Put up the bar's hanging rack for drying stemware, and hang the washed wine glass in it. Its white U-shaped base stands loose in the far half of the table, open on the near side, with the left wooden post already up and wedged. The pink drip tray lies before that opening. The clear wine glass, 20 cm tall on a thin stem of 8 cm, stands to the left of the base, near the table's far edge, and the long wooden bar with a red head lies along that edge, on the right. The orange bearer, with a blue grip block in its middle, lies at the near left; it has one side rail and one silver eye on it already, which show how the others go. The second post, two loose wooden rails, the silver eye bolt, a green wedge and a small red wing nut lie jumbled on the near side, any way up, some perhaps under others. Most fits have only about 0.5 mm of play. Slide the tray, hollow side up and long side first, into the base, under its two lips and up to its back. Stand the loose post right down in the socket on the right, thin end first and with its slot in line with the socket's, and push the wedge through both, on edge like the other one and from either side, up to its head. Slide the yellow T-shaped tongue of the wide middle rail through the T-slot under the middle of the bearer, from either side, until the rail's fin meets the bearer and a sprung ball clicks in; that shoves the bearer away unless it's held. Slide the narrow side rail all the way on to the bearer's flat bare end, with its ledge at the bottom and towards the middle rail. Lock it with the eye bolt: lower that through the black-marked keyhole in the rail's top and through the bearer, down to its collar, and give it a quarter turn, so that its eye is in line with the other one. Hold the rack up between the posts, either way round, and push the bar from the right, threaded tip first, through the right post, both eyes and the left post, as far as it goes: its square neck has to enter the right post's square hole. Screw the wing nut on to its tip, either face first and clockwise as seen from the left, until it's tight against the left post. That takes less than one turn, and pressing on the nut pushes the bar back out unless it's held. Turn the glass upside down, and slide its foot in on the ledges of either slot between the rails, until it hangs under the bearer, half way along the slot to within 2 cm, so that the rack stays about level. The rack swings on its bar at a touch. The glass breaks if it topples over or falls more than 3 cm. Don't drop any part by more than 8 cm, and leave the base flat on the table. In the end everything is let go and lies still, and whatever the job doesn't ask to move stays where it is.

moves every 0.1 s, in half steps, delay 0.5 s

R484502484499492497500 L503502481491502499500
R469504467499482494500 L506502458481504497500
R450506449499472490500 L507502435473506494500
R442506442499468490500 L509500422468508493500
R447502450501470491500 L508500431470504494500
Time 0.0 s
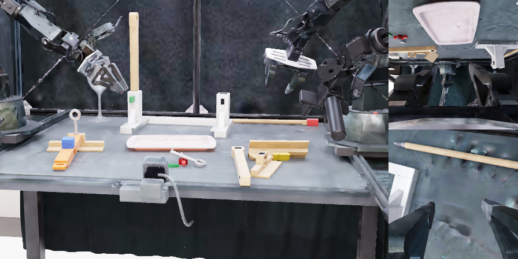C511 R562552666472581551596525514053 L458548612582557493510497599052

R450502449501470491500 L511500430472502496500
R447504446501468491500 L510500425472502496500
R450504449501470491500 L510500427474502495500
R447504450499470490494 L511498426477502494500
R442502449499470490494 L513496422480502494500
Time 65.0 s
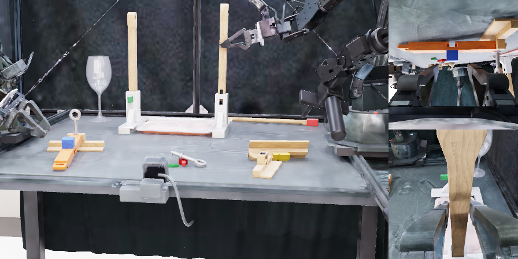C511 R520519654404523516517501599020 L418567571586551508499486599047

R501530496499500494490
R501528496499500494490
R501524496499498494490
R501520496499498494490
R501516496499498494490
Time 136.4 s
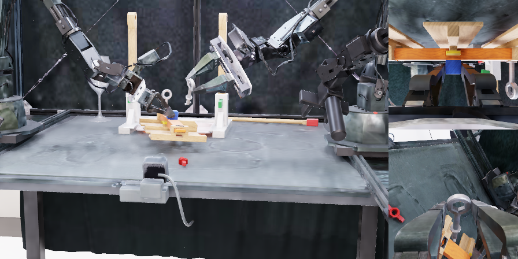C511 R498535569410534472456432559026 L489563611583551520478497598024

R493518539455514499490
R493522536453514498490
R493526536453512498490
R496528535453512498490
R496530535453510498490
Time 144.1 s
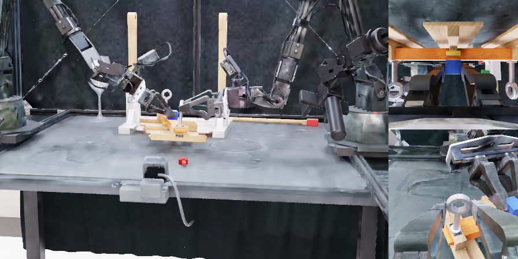C511 R493551588402506519519495598026 L489563611583551520478497598024

R500504500496534499490
R500502500496534499490
R500502500496532499490
R500502500496532499490
R500502500496532499490
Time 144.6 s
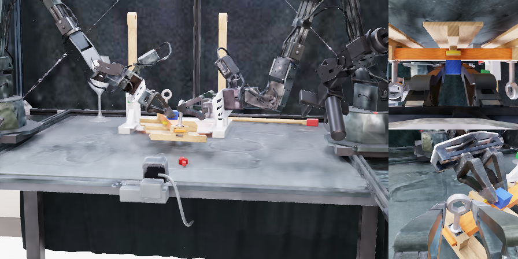C511 R493551588410508542542497591026 L489563611583551520478497598024

R500502500496532499490
R500502500496534499490
R500502500494534501490
R500502500494534501490
R500500500494532501490
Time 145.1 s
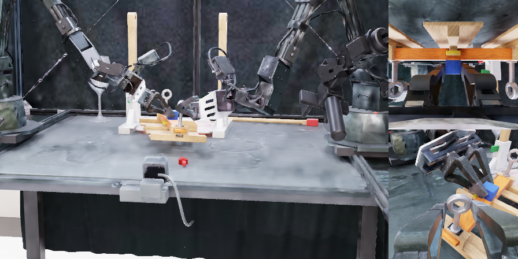C511 R494551588423509563563498578026 L489563611583551520478497598024

R500500500496532499490
R500500500494532498490
R500502500494534498490
R500500500494534501490
R501500498494534501490
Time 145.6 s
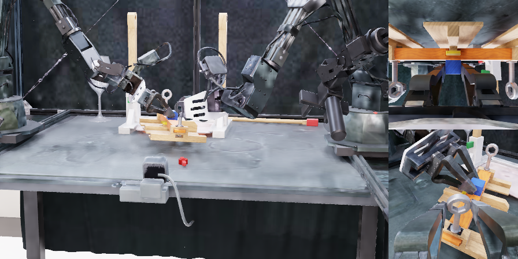C511 R494551588441510580580500560026 L489563611583552520478497598024

R500500500494532501490
R500500500494532501490
R500500500496528499490
R500500500496522499490
R497500501496512499490
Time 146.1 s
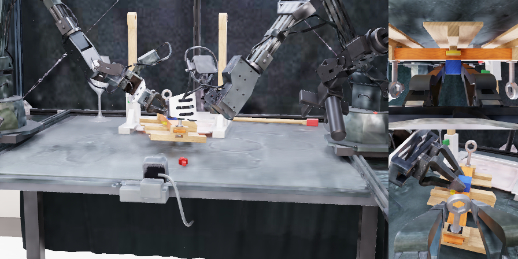C511 R494552588462512592593501538026 L489563611583552520478497598024

R497500501497506501490
R498500499
hold
hold
hold
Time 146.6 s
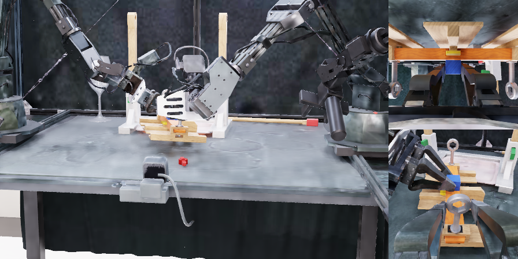C511 R494552588479514597598501521026 L489563611583552520479497598024

hold
hold
R500500500497500501527
R500500500497500501527
R499498502499500502522
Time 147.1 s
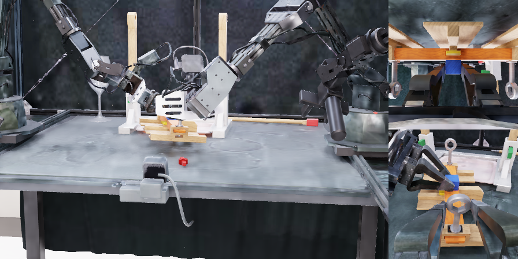C511 R494552588481514597598501519026 L489563611583552520479497598024

R497492501502498501506
R497492501
R499492502
R499494502
R503488481
R509482461
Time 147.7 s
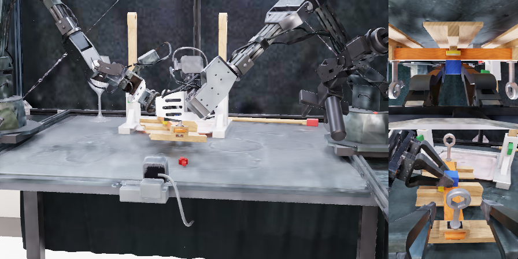C511 R494553587481516597598501519051 L489563611583551520478498598024

R515474435499498502500
R517468420499494502500
R516472433499494502500
R521474458501482496500 L499484502500498500490
R525472481502472489500 L499466504500494500490
